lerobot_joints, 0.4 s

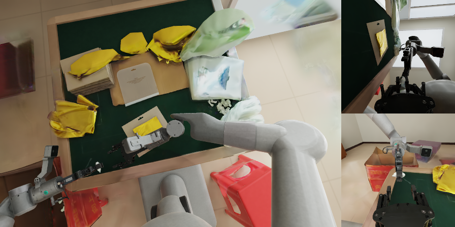R joints 56 33 -97 -92 55 -17 31, 280 151 120, -19 97 -15, 98 19 0, 49. L joints -31 83 79 -93 -108 40 -62, 265 219 115, 18 -97 -14, 3 -14 99, 12. Camera 284 -70 703, 19 -4 -98, -24 -97 -1
{"right_j1.pos": 56.3, "right_j2.pos": 33.2, "right_j3.pos": -97.4, "right_j4.pos": -91.6, "right_j5.pos": 54.8, "right_j6.pos": -16.9, "right_j7.pos": 31.2, "right_grip.pos": 69, "left_j1.pos": -31.3, "left_j2.pos": 82.9, "left_j3.pos": 79.1, "left_j4.pos": -92.9, "left_j5.pos": -107.6, "left_j6.pos": 39.6, "left_j7.pos": -62.0, "left_grip.pos": 17}

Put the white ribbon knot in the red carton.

{"right_j1.pos": 61.1, "right_j2.pos": 42.2, "right_j3.pos": -95.3, "right_j4.pos": -95.1, "right_j5.pos": 51.7, "right_j6.pos": -10.6, "right_j7.pos": 39.6, "right_grip.pos": 69, "left_j1.pos": -31.2, "left_j2.pos": 93.6, "left_j3.pos": 79.3, "left_j4.pos": -94.8, "left_j5.pos": -103.1, "left_j6.pos": 40.2, "left_j7.pos": -62.1, "left_grip.pos": 0}
